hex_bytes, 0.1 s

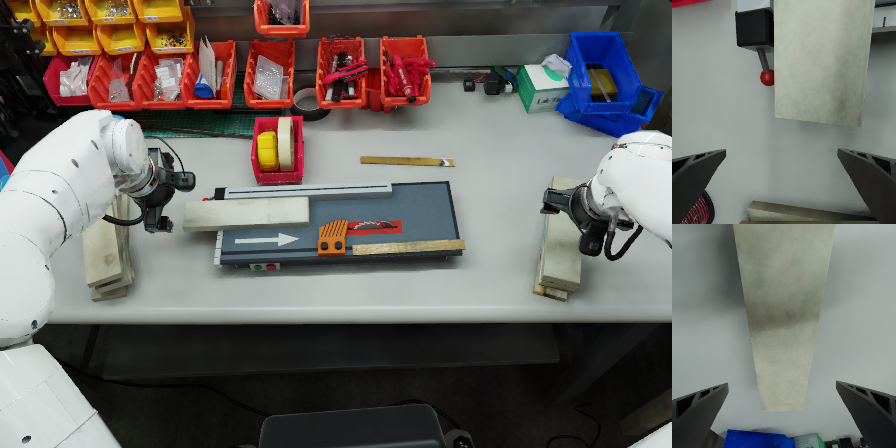R 399 762 545, 13 89 43, -95 0 30, 80. L -355 789 610, -2 93 36, 3 36 -93, 81. Camera 874, -3 82 57, 100 4 0

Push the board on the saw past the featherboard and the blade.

80080080080080080000F87C7E480E800800800000
